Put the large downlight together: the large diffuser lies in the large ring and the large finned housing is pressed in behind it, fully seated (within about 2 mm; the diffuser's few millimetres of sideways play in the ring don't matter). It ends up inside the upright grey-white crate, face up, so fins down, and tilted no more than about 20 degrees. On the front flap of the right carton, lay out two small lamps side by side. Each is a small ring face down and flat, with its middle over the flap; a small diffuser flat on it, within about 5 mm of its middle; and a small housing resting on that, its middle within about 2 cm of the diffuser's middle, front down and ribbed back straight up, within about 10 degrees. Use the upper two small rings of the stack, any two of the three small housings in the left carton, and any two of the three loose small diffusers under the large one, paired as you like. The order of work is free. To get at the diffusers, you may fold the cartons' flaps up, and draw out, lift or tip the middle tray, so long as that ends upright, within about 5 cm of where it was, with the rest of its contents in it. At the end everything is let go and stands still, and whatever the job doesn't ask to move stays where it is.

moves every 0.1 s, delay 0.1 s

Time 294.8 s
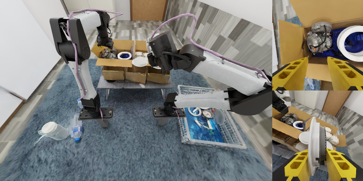C552 R525570367491537592593470521030 L442592423483588544597523493047

R526501497493505514490 L494502511505486516500
R527501498493504516490 L492502509505484517500
R521500499495503514490 L492499509505486515500
R522499498496501515490 L493501508504485517500
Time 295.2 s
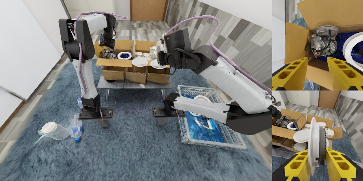C552 R539570366497542591599487509030 L442593426466583544593536505047

R516499499495497517490 L491501506503484518500
R514498501497497514490 L491500504503486516500
R511496501498494516490 L492502503503486517500
R504494502499488518490 L491501501503486518500
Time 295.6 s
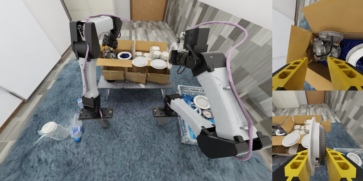C552 R553572365506547588600502493030 L442594430451577542587547516047

R503491504501489516490 L492499502503488516500
R504490506502487516490 L493499500502489515500
R500492509502483518490 L492499499501489514500
R504492507502487516490 L492497498502491512500
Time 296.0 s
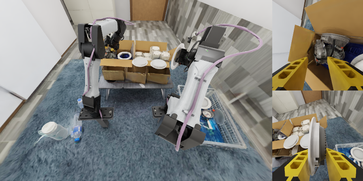C552 R562572363504551586597518485030 L442595432439570538579556525047

R509494506503489515490 L493498497501493511500
R509495504504488515490 L494499495500494511500
R511494503505491513490 L495498497500495510500
R516499500506493511490 L496499497500496508500
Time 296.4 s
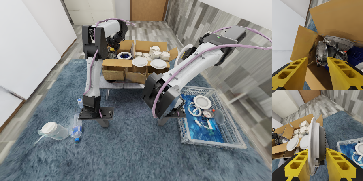C552 R572572363499553585592533480030 L441595433433565536574560530047

R515504497507492510490 L496499495499497507500
R520505494508494509490 L496498495500498506500
R524507494509494508490 L497498497500498506500
R523507494510494507490 L497498497500499506500
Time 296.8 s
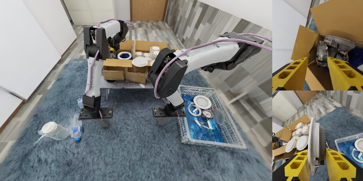C552 R583577360497554584588541477030 L441595433431564534573561532047

R524506494511495506490 L497498497500499505500
R513499498511495504490 L498499497500499505500
R515499499512495504490 L498499497500499505500
R519500498512497506490 L498499497500499505500
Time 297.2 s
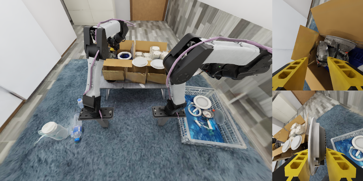C552 R594583356495554584586545476030 L440595433431564534573561532047

R527504495513499508490 L498499497500499505500
R519502498512499507490 L498499497500499505500
R518501499512499507490 L498500497499499505500
R521499499512500507490 L498501497499499504500
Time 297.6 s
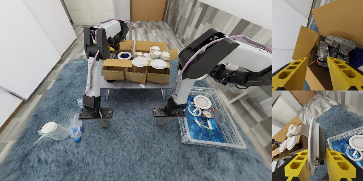C552 R603588352494552585584548476030 L441595433430562535571562533047

R529502496513502509490 L498502497498499503500
R521502499512502509490 L498503498
R520503499512503510490 L498503499
R522502499512503510490 L499502499
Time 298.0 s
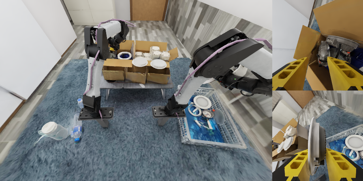C552 R613592348495550586582551476030 L440595432428561534570564533047

R531505497513504511490
R521503500512503511490
R514510503511504514490
R511516506510505517490
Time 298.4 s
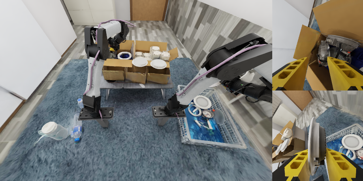C552 R623597344495548588579555474030 L440595432428561534569564533047

R510515506510505517490
R507524508508506521490
R502528510507507523490
R499526512506507523490
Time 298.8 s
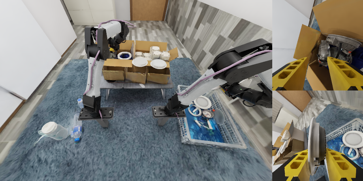C552 R627605343494547588573563472030 L440595432428561533569565532047

R495533513505507526490
R492538513504507529490
R490536514504505527490
R489539514503505528490
